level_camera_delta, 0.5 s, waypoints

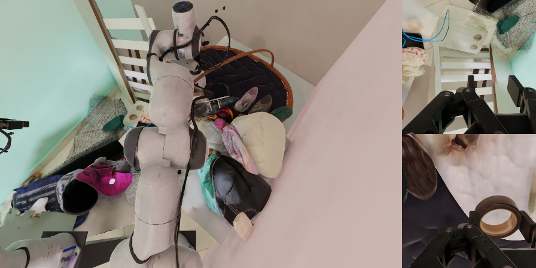R -34 699 709, 9 98 17, -88 0 47, 54. L -642 569 323, 7 88 47, -99 0 15, 45. Camera 975, 0 90 44, 100 0 0

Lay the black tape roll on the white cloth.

R502501501500500499460 L500500500500500500499
